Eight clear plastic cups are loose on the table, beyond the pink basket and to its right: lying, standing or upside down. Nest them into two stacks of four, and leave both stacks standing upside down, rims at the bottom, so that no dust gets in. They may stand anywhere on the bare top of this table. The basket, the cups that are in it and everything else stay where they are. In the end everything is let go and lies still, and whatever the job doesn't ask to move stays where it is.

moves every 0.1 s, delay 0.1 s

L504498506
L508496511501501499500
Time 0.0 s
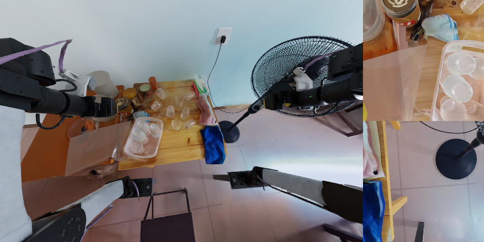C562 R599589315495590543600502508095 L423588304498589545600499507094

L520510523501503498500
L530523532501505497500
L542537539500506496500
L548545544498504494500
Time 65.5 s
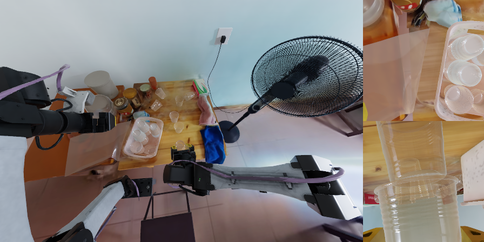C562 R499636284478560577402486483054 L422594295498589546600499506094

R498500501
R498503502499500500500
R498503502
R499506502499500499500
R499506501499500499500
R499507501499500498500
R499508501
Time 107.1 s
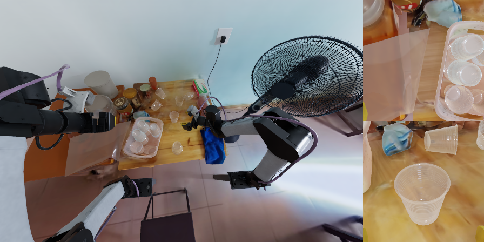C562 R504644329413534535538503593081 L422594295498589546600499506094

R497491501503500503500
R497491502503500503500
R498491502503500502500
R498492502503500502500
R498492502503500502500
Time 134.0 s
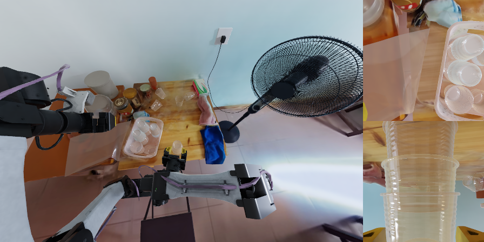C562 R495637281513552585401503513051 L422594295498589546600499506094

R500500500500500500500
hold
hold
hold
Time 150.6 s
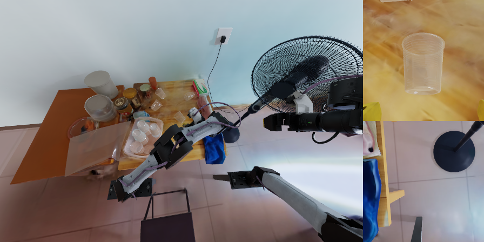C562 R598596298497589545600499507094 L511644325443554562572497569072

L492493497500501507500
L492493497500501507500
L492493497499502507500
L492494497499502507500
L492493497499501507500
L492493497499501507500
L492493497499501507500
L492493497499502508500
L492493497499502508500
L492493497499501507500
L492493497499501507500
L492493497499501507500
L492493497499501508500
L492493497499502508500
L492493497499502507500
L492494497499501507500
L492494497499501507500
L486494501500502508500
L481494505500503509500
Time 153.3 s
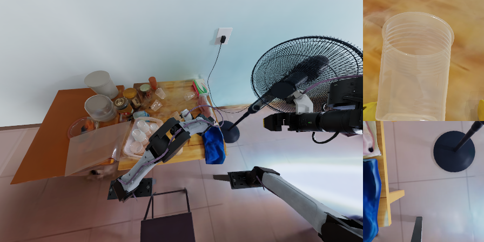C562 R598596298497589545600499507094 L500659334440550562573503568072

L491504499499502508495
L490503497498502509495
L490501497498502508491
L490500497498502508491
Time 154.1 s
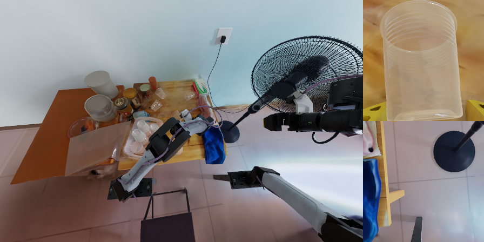C562 R598596298497589545600499507094 L500661335441550563574501568052

L491497497498501508491
L491497497498501508491
L492498497498501507491
L494499497498501506495
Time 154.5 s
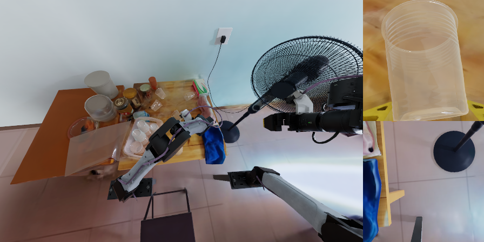C562 R598596298497589545600499507094 L499661334440548564574503567045

L495500497498501504495
L501488493497502502495
L506475489496503499506
L512465483489502493500
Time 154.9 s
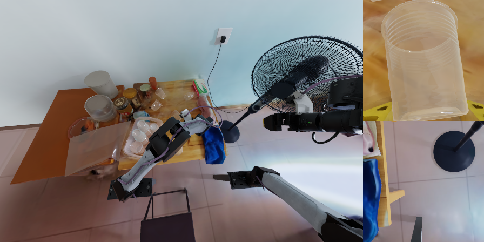C562 R598596298497589545600499507094 L498660334438547563574507567045

L518457479483501485500
L521452479474496475500
L520452479468493469500
L519463475462492465500
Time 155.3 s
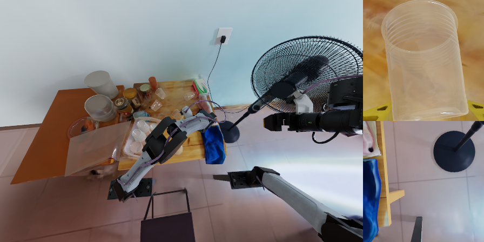C562 R598596298497589545600499507094 L502652331444563554574509567045

L513476470458491464500
L513479465458492462500
L519476462460493458500
L525473461462494455500
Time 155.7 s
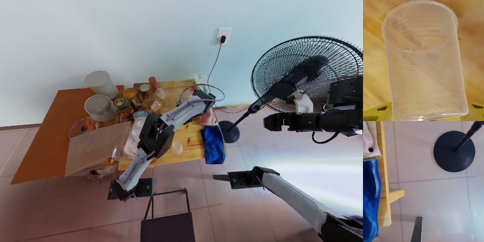C562 R598596298497589545600499507094 L505645329466592522569508572045

L529467463465493453500
L532462469469493450500
L534460473471493449500
L531468475474494451500
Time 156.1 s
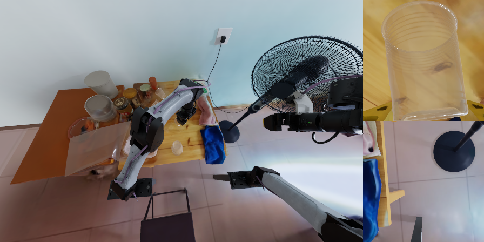C562 R598596298497589545600499507094 L508643322504599487563508577045

L528478478477494454500
L524491482482494462500
L521498489488495468500
L520503496494497477500
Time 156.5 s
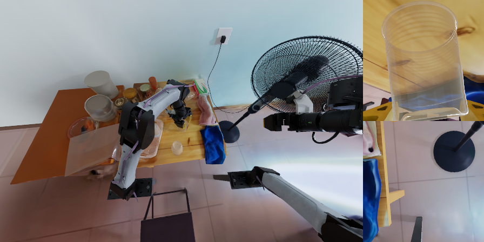C562 R598596298497589545600499507094 L509645316536586465557509581045

L518505501498498484500
L517501504502499489500
L515502504503500492500
L513502503503500493500
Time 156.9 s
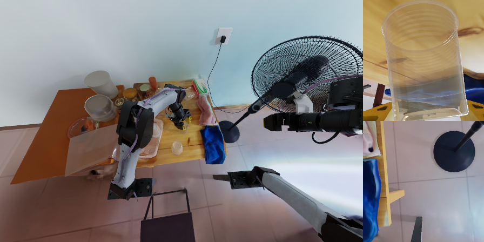C562 R598596298497589545600499507094 L510648315545580462556508583045

L512502503503500493500
L512502503503500493500
L512502503503500494500
L513502503503500494500
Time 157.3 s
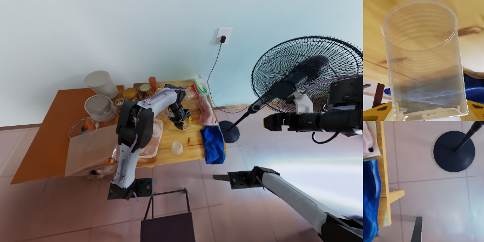C562 R598596298497589545600499507094 L510648315546580462555508583045

L512502503503500494500
L512502503503500494500
L512502503503500494500
L513499504505501491500
L513496505507501488500
L514493506509501484500
L515490506510501483500
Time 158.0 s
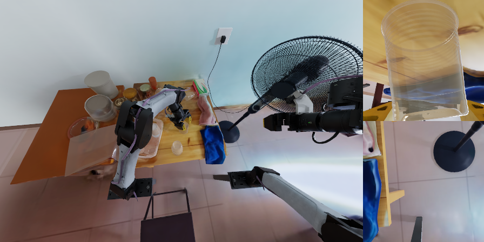C562 R598596298497589545600499507094 L510648315548579463555505583045

L515493507510502480500
L500500500500500500500
L500500500500500500500
hold
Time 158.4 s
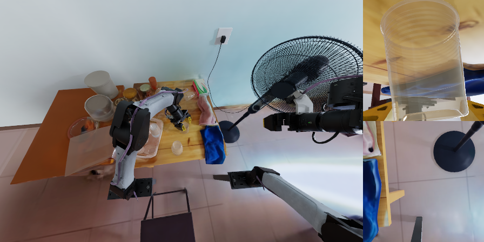C562 R598596298497589545600499507094 L510648315553577466556498583045

L503499498
L503499498
L502499496498500499529
L502499495498500499529
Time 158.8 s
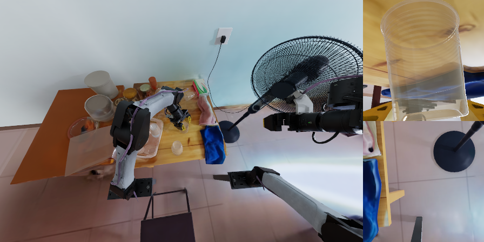C562 R598596298497589545600499507094 L510648316552578466556499583051

L500486497499500498517
L499474498499501497500
L497459508508506494500
L496446519517510491500
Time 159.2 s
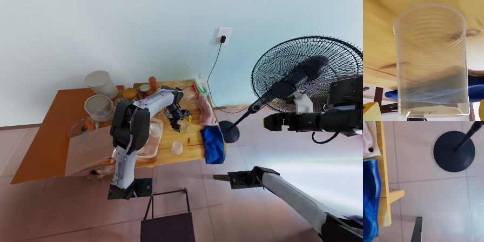C562 R598596298497589545600499507094 L508647316550580466557500582074

L499455532526518489500
L502467540531524488500
L507475545537530488500
L509486547540533489500
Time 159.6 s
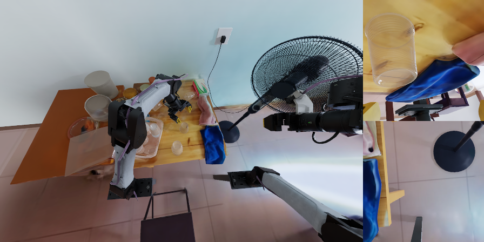C562 R598596298497589545600499507094 L507636328551583479568475569074

L509493545541534492500
L509492546544535493500
L510488549546536494500
L511485551548536495500
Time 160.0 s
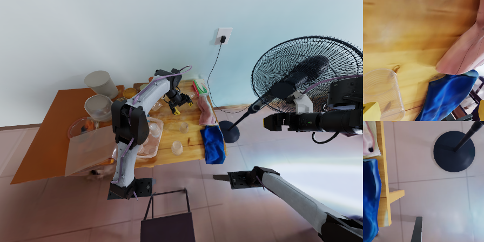C562 R598596298497589545600499507094 L507636339550587494583454531074

L512485553549536497500
L512486552549536499500
L513488552549536501505
L513490553549535503505
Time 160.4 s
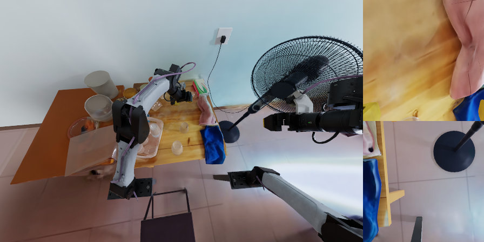C562 R598596298497589545600499507094 L507636352549586512587453482075

L512492553548535505500
L512495553548534507500
L512494555548531509500
L513490558548529509500
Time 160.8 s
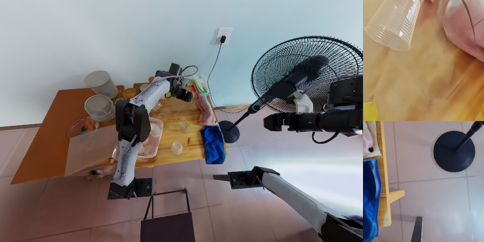C562 R598596298497589545600499507094 L507638365548583530577476441078

L514493554542525508500
L514497550537522507500
L516498536527517504500
L517497522519514501500
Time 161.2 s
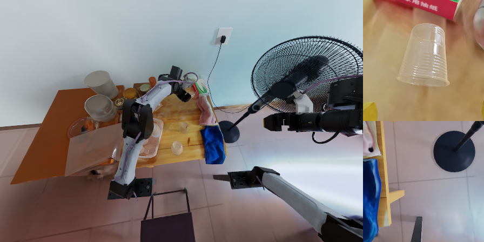C562 R598596298497589545600499507094 L508644377546578543562507422078

L516490511512510499500
L516485505508508497500
L516482505507506495500
L516482504506505494500
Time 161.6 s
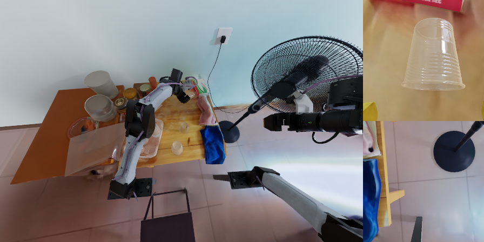C562 R598596298497589545600499507094 L508648379545578544556514418078

L516483504506505494500
L516483504506505494500
L516483503506505494500
L516483503506505494500
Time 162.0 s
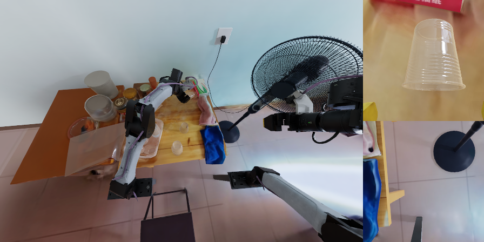C562 R598596298497589545600499507094 L508648379545578544555515418078

L516483504505504494500
L516483504505504494500
L516483504505504494500
L516483504505504494500
L516484503505504494500
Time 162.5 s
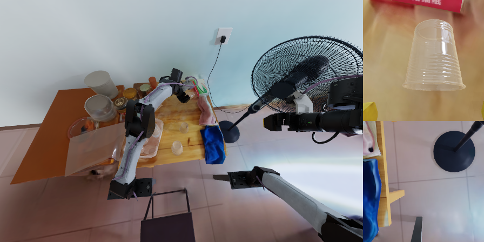C562 R598596298497589545600499507094 L508648379545578544555515418078

L516484503505504494500
L516484504505504494500
L516484504505504494500
L516484504505504494500
L516484504505504494500
L516484504505504494500
L514485504505504494500
L511489503504503495500
L509493501503503496500
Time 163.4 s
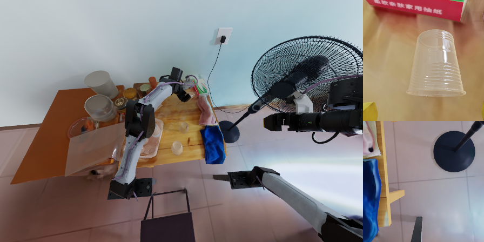C562 R598596298497589545600499507094 L509645380547575546555516418078

L507494500502502497500
L506495500502502497500
L506496499501502498500
L505496499
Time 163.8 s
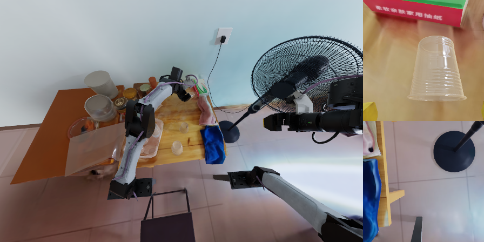C562 R598596298497589545600499507094 L510645381548574547554516418078

L505497499
L505497499
L511500500502504497500
L517503501503506495500
L523514505505508493500
L528523509507510491500
L526525510506508493500
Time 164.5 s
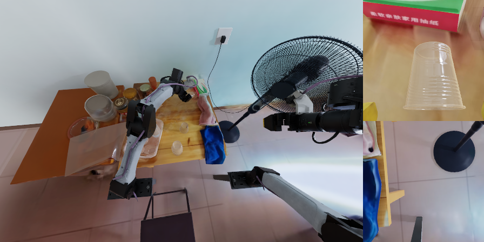C562 R598596298497589545600499507094 L512648382552572546552516416078

L521523510505505495500
L516511508504502496500
L513500508504501496500
L511494507504501496500
